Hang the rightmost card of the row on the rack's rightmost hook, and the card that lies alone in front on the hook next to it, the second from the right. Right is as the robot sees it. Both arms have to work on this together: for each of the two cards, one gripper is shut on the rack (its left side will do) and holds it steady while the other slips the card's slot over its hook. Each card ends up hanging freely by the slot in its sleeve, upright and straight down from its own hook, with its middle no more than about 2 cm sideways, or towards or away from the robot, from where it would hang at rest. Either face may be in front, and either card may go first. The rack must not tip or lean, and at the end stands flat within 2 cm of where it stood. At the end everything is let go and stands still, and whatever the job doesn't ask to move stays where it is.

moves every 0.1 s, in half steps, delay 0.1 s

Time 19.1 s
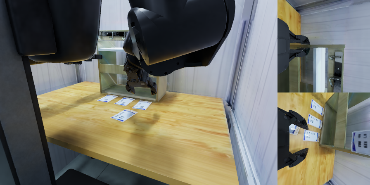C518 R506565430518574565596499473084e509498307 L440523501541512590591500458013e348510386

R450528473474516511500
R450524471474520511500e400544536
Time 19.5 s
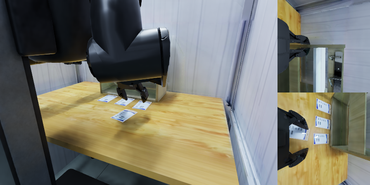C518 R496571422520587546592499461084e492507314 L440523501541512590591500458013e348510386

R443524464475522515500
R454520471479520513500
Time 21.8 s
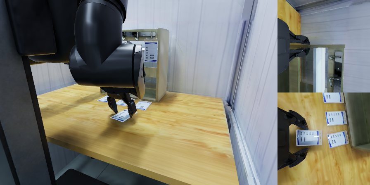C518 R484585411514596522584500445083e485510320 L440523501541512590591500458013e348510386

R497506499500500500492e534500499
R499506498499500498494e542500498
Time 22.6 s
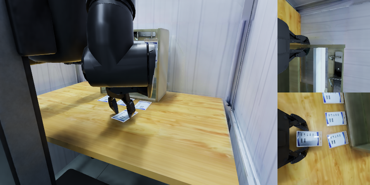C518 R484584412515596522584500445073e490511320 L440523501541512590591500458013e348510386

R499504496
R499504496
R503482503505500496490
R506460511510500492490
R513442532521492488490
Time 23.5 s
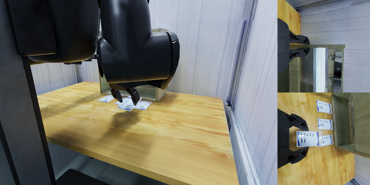C518 R490571421523587544589500454073e499506314 L440523501541512590591500458013e348510386

R520440546531482485490
R515436544532482487490
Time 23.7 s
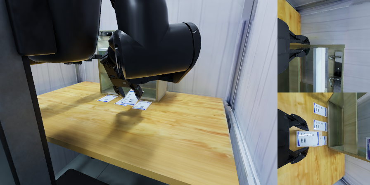C518 R493565426524580555592500460073e505503312 L440523501541512590591500458013e348510386

R513432544532482489490
R508430542532484489490
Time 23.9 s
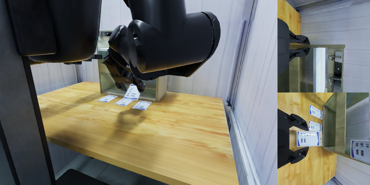C518 R495559431524572565594500466073e511500311 L440523501541512590591500458013e348510386

R505428540533486491490
R498424537533486491490
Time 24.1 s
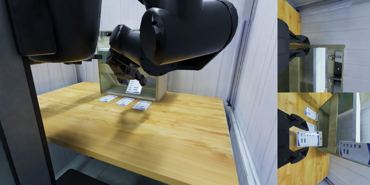C518 R497551435523562575596500470073e516497310 L440523501541512590591500458013e348510386

R498420537535488490490e518476485
R493418534535490492490e504484486
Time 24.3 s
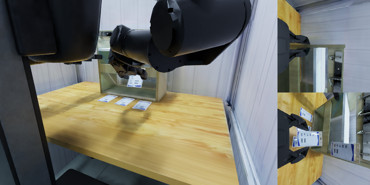C518 R497543440522551583597499475073e519494309 L440523501541512590591500458013e348510386

R493420530535494492490
R489420525535494492490
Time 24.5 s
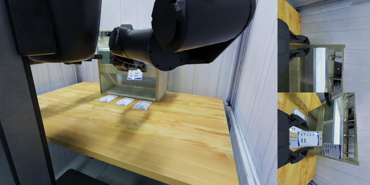C518 R497534444521538590597499477073e520493308 L440523501541512590591500458013e348510386

R484418522536494494490
R482416521536496494490
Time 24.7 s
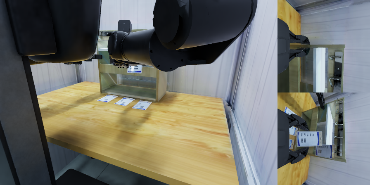C518 R496525446520525595598499479073e520492307 L440523501541512590591500458013e348510386

R481414519535498492490
R484426514530498494490e475516500
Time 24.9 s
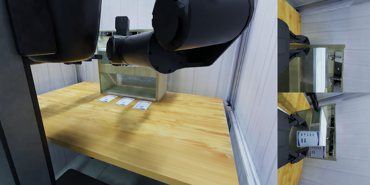C518 R495516448520511597598499480073e519493308 L440523501541512590591500458013e348510386

R487440511524498496490e475516500
R498472513513500500490
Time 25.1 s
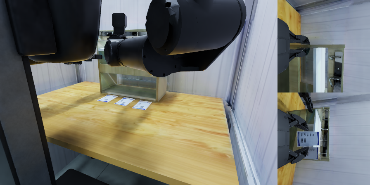C518 R493508450519501598598499481073e517495308 L440523501541512590591500458013e348510386

R505498520
R506502517
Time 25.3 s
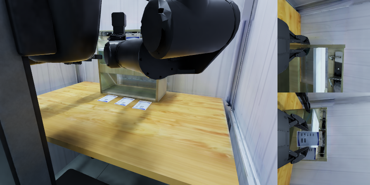C518 R493507451519498598598500481073e516496309 L440523501541512590591500458013e348510386

R506500513
R503498509
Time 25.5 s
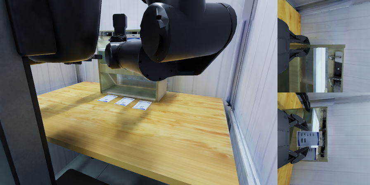C518 R494508453519498598598500481073e515497310 L440523501541512590591500458013e348510386

R502498506
R501496504
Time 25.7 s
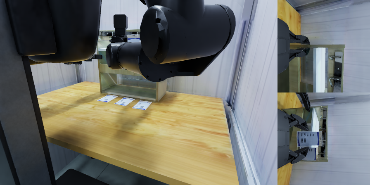C518 R494508453519498598598500481073e515498310 L440523501541512590591500458013e348510386

R501496502
R501496502
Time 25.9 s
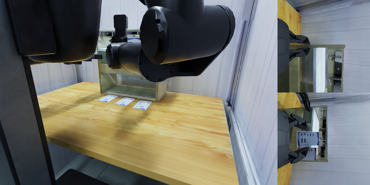C518 R494508454519498598598500481073e515498310 L440523501541512590591500458013e348510386

R499496503
R499494503
R500496500
hold
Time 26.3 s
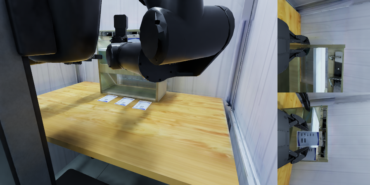C518 R494508454519498598598500481073e515498310 L440523501541512590591500458013e348510386

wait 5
R499504504
R500508506
R500510506
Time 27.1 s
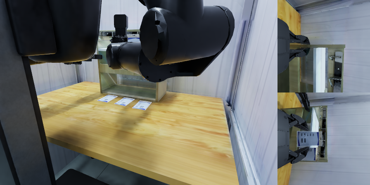C518 R494508454519497598598500481073e515498311 L440523501541512590591500458013e348510386

R502510506
R503508508
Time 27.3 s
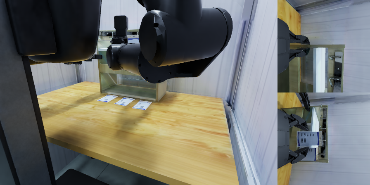C518 R494508455519497598598500481073e515499311 L440523501541512590591500458013e348510386

R503506508
R503506509
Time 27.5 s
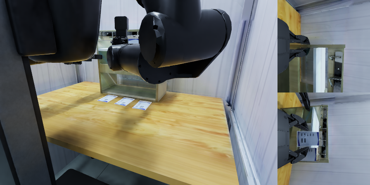C518 R495509455519497598598500481073e515499312 L440523501541512590591500458013e348510386

R505508509
R504506507
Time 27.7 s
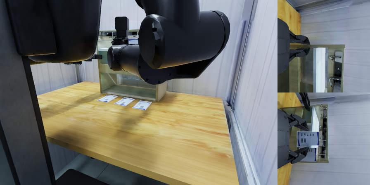C518 R495509456519497598598500481073e515500312 L440523501541512590591500458013e348510386

R505506509
R505506509
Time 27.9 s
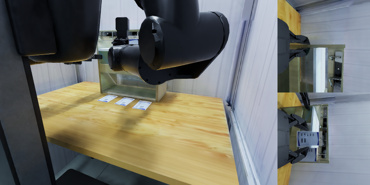C518 R495509457519497598598500481073e515500313 L440523501541512590591500458013e348510386

R505506509
R505506509
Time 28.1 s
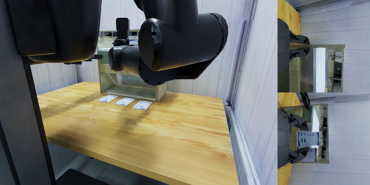C518 R496510458519497598598500481073e515501313 L440523501541512590591500458013e348510386

R505506509
R505506509
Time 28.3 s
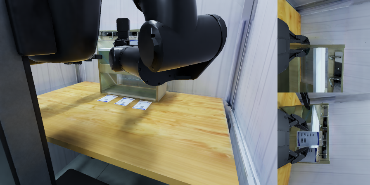C518 R496510458519497598598500481073e515501314 L440523501541512590591500458013e348510386

R504504505
R503504503
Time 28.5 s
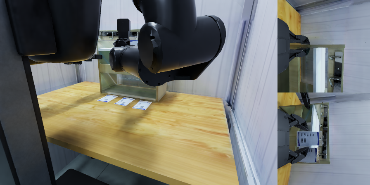C518 R496510459519497598598500481073e514501314 L440523501541512590591500458013e348510386

hold
hold
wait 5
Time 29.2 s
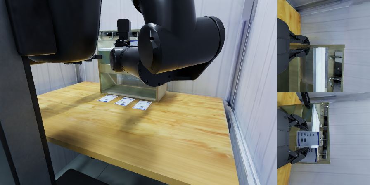C518 R496511459519497598598500481073e514502315 L440523501541512590591500458013e348510386

R502504506502506499490
R504506511506512498490
R502506512506514498490
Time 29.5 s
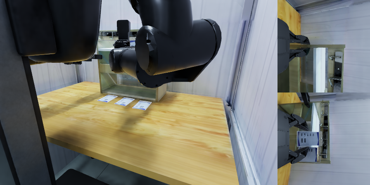C518 R497511460522496597598499478073e512503316 L440523501541512590591500458013e348510386

R502506512506512498490
R498502507504506501514
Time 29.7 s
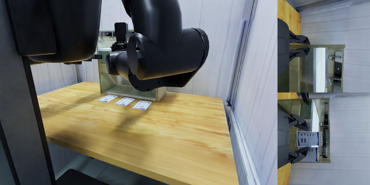C518 R498511461527494596596499473073e509506317 L440523501541512590591500458013e348510386

R499502503500502500511
R497500499500500500509
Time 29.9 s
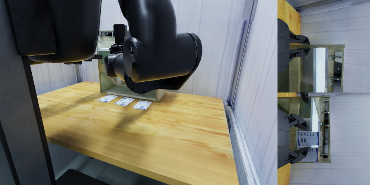C518 R498512462528493596596499472077e508507318 L440523501541512590591500458013e348510386

hold
hold
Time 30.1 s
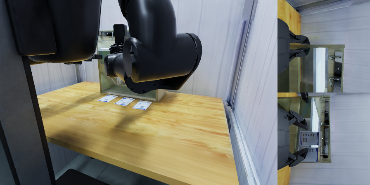C518 R498512462528493596596499471083e507507318 L440523501541512590591500458013e348510386

hold
hold
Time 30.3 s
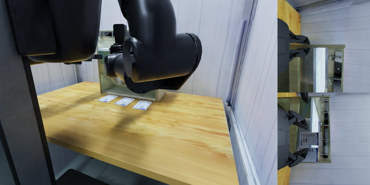C518 R498512462528493596596500472083e507507318 L440523501541512590591500458013e348510386

R494500487 L500500500500500500538
R489500474 L500500500500500500538
